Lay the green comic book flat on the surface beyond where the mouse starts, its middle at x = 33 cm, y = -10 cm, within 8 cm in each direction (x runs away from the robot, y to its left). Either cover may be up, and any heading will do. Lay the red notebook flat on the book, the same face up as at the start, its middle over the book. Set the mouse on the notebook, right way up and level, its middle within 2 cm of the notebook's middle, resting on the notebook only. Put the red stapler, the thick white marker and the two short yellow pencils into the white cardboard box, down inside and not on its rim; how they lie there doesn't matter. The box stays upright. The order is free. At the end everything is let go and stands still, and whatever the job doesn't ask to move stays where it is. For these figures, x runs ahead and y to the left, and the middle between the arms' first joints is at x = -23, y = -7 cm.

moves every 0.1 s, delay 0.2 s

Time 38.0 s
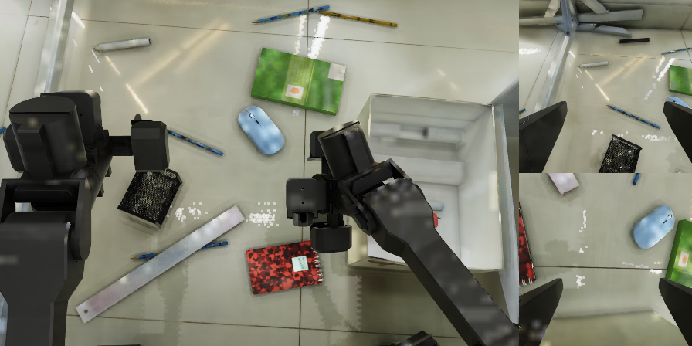C574 R531695293473592530496468595086 L454651312496566575600499506086

R486535443481492505500
R488535461487494504500
R491532476493496502500
R496518491
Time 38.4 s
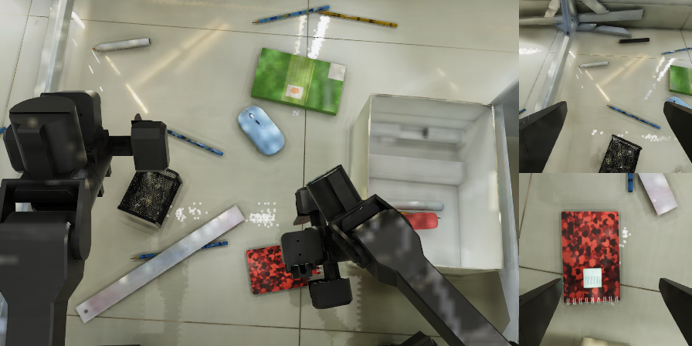C574 R527706268466594501485494599086 L454651312496566575600499506086

R498506497
hold
hold
hold
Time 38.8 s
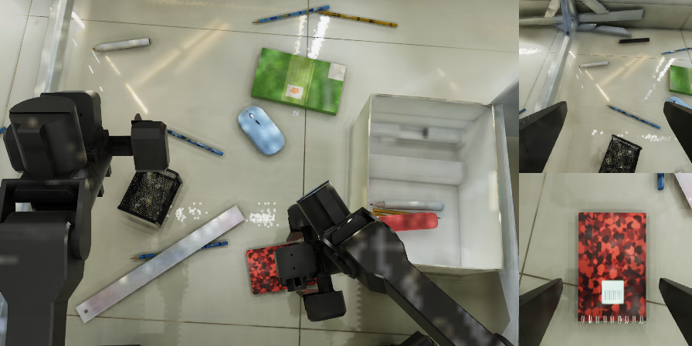C574 R525712264465594496483497599086 L454651312496566575600499506086

hold
R498506502497500500500
R496512502493500500500
R496516502492500500500
R495517502492500500500
R496514498495500500500
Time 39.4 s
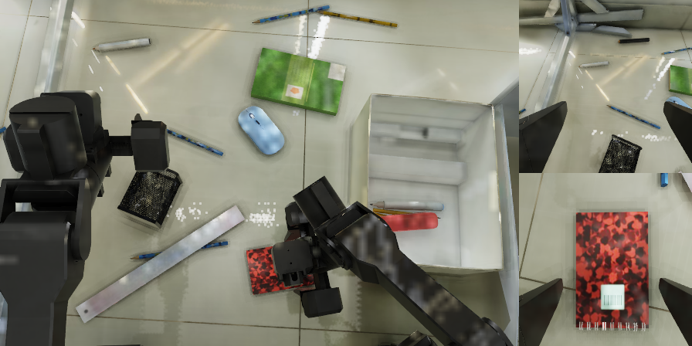C574 R524715264465593491484503599086 L454651312496566575600499506086

R497511493
R499509495504500500500
R500508499508500501500
R500505501508500501500
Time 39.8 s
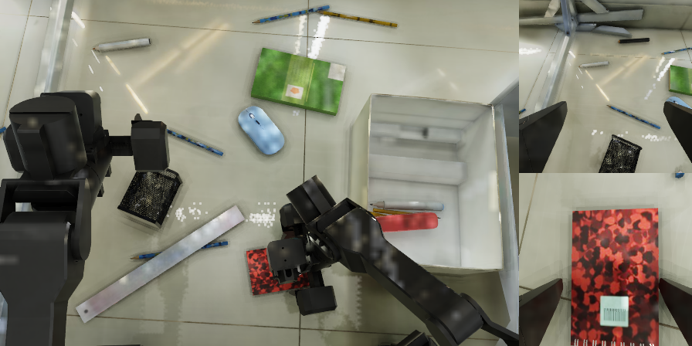C574 R523720263465593486483508598086 L454651312496566575600499506086

R500504500506500501500
R500502500504500500500
hold
R501500500500500500460
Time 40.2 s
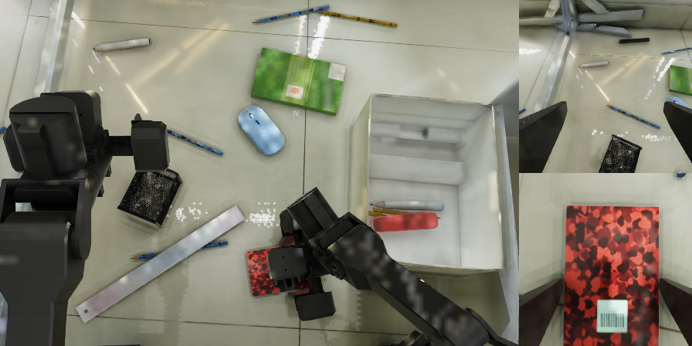C574 R523722263464593495483498599086 L454651312496566575600499506086

R501500500500501500460
R500500500500500500460
R500500499499500500460
R500500500500500500460
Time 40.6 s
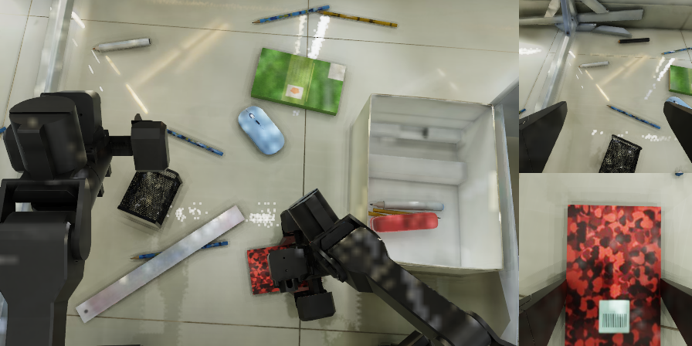C574 R523722263464593496483497599076 L454651312496566575600499506086

R500500500500500500460
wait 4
R500492500
R500484501
R501470513501505500490
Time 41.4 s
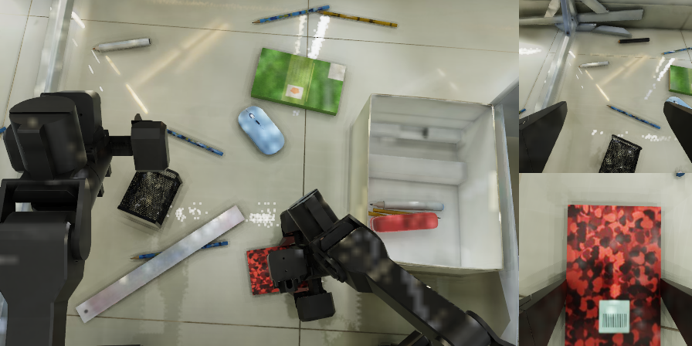C574 R523722263464593496483498599076 L454651312496566575600499506086

R503462523501509500490
R504461543501514500490
R507466555500518499490
R508475564501520499490
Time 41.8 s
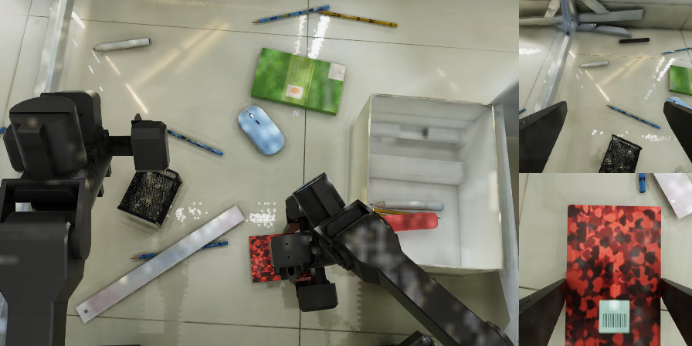C574 R523710270464593499491497600076 L454651312496566575600499506086

R508481566501519500490
R509488567501518500490
R509490568501518500490
R509493568501517500490
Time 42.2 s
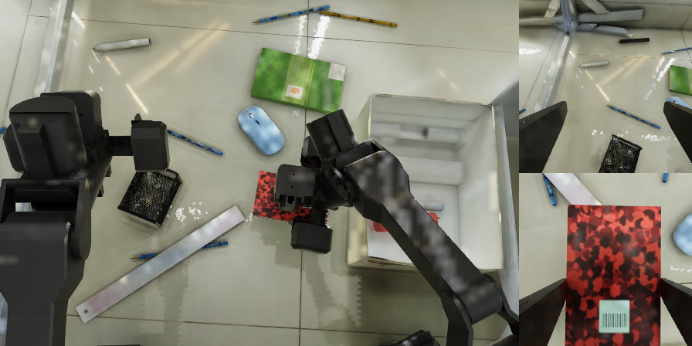C574 R525702295466594509517497598076 L454651312496566575600499506086

R509495568501517501490
R511498567501516501490
R511500567501516501490
R512507567501516502490
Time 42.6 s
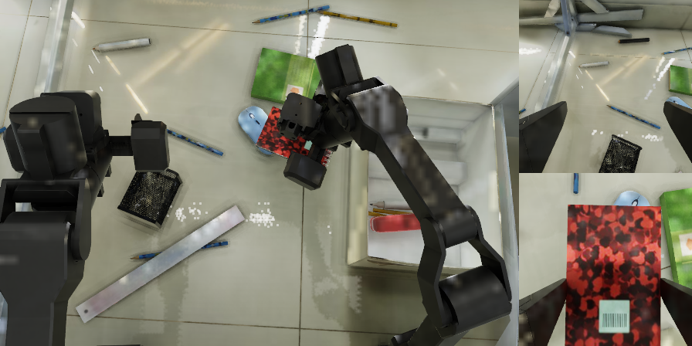C574 R527700322469594517540496592076 L454651312496566575600499506086

R511512565501515502490
R510521554500513502490
R508526542500510502490
R505526525500506501490
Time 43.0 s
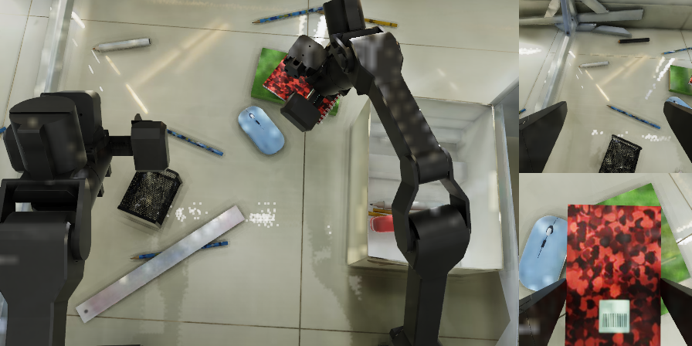C574 R531705348472593524559497581076 L454651312496566575600499506086

R502522514
R500516505
R500511502
R500507500500500500514
